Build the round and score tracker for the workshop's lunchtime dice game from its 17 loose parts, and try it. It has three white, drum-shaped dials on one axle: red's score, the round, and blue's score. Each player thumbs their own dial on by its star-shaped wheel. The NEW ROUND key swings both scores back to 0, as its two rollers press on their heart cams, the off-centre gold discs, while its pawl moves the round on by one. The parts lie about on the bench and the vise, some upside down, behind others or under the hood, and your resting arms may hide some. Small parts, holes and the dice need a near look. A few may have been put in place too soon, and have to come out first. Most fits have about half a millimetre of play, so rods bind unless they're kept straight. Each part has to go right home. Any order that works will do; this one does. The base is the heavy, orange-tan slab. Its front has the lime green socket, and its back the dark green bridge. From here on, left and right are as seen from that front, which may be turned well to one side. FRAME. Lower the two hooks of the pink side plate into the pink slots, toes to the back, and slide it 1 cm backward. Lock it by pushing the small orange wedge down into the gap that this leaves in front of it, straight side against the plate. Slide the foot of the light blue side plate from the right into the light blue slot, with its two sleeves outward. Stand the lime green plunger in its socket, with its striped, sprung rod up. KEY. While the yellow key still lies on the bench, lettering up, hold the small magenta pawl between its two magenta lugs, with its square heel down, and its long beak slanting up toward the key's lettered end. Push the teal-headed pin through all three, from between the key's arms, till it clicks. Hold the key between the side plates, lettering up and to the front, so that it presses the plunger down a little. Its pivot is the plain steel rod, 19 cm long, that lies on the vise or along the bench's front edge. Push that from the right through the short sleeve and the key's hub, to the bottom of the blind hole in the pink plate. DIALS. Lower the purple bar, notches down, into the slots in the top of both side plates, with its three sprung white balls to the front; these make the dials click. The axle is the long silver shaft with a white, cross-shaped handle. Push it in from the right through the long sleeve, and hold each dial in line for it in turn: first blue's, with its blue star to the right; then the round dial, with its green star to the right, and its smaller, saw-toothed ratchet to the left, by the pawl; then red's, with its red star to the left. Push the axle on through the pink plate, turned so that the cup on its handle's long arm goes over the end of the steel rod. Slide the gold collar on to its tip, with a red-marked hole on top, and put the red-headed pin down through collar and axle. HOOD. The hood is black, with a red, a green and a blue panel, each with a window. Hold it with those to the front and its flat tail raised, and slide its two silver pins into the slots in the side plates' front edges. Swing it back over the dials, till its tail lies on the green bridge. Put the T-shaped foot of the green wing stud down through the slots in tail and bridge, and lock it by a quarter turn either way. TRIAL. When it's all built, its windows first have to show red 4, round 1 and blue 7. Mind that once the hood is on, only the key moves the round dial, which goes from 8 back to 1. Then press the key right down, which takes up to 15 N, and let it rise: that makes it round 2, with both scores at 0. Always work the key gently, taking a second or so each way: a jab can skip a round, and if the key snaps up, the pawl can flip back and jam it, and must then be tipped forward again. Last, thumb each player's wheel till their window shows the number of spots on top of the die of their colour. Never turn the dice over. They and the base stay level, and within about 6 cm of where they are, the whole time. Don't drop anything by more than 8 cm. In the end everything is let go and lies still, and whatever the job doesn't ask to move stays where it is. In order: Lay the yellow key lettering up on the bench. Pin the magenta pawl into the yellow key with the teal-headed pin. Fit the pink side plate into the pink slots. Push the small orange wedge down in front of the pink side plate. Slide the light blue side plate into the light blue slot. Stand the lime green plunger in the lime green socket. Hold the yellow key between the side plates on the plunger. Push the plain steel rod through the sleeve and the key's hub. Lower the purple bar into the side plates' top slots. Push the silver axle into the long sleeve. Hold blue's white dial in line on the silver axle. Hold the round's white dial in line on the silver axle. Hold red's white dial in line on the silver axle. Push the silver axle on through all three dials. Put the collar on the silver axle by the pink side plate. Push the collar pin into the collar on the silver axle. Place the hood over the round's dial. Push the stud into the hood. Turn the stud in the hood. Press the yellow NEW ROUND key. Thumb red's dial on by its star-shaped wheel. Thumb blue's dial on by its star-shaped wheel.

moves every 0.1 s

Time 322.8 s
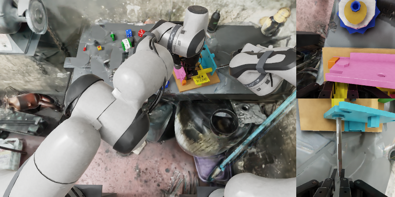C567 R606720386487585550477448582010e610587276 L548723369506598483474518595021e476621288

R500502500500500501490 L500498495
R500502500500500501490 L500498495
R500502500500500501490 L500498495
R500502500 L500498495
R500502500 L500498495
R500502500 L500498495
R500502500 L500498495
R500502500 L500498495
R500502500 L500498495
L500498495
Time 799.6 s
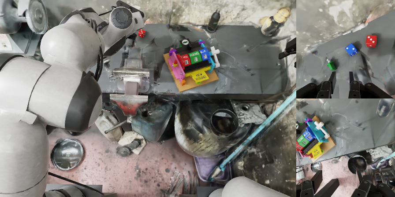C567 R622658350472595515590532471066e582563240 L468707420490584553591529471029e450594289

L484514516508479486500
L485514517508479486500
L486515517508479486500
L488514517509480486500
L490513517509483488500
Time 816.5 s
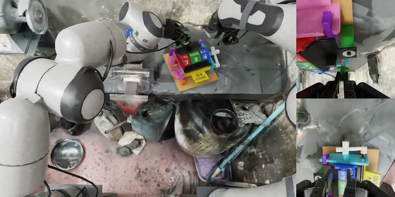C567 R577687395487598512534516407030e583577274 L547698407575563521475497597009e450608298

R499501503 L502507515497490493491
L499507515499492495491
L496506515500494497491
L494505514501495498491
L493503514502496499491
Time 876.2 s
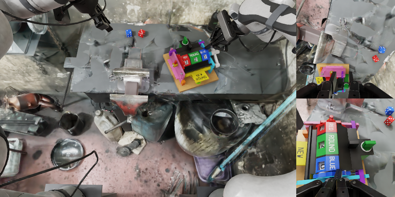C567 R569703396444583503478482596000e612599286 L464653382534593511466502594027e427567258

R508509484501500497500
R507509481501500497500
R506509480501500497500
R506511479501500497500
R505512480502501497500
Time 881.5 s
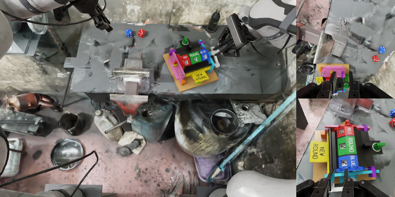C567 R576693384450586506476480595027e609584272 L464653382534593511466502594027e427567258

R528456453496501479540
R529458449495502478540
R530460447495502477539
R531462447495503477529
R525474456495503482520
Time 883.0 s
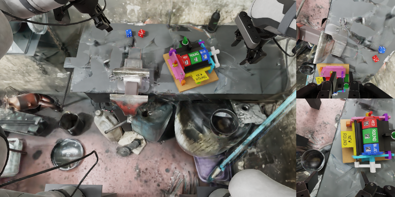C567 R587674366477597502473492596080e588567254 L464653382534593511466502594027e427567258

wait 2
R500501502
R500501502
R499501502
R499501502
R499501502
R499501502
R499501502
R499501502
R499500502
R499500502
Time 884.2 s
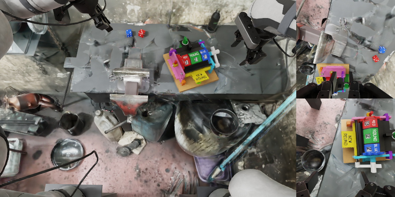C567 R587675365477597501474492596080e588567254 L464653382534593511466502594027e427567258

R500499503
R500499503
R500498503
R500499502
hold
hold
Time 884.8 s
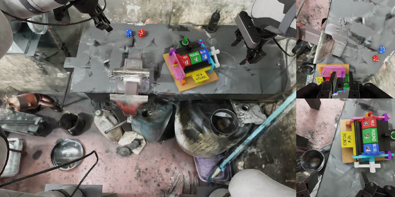C567 R587674366477597502474492596080e588567254 L464653382534593511466502594027e427567258

hold
hold
hold
hold
hold
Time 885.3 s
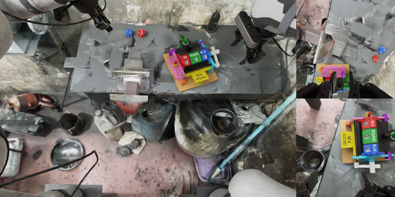C567 R587675366477597502473492596080e588567254 L464653382534593511466502594027e427567258

hold
hold
hold
hold
hold
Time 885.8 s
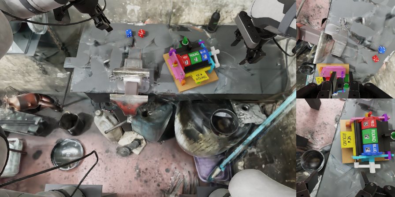C567 R587675366477597502473492596080e588567254 L464653382534593511466502594027e427567258

done
